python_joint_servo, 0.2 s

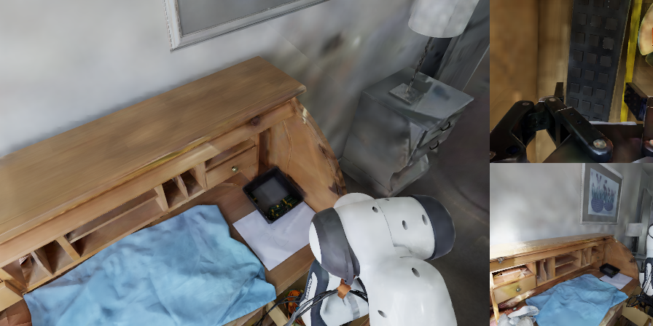R joints -23 42 -12 -146 -13 177 67, 256 -220 47, -24 -3 -97, 97 8 -24, 66. Camera 170 206 1171, 54 -41 -74, -61 -80 0
arm.servo_j([-0.408, 0.741, -0.201, -2.542, -0.225, 3.087, 1.161])
arm.gripper.move(0.066)

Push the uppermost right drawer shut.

arm.servo_j([-0.139, 0.481, -0.355, -2.721, -0.250, 3.048, 1.219])
